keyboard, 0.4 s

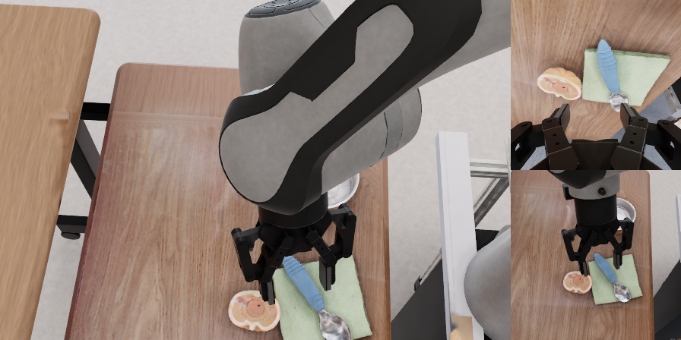R 49 718 215, 8 85 -52, 96 8 27, 60. Camera 792, 0 89 45, 100 0 0

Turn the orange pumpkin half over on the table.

> a18 f5 w1 k10 e11 l2 z19
